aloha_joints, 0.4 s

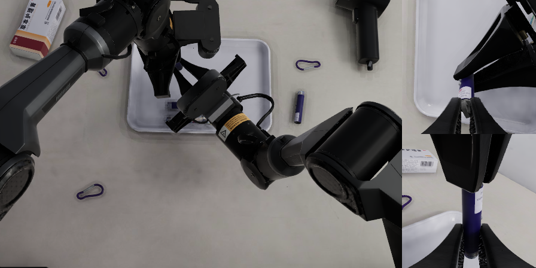R joints 44 130 -47 6 -66 -18, 381 37 84, 76 63 -16, 64 -72 26, 11. L joints -34 114 -91 -1 58 53, 375 53 140, 21 -14 -97, -98 -7 -20, 6. Camera -6 11 856, 33 -1 -94, 1 -100 1
[-0.588, 1.995, -1.585, -0.018, 1.006, 0.931, 0.06, 0.763, 2.272, -0.820, 0.111, -1.159, -0.314, 0.11]

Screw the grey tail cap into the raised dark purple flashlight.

[-0.584, 1.946, -1.588, -0.022, 1.056, 0.918, 0.16, 0.757, 2.273, -0.820, 0.095, -1.162, -0.312, 0.00]
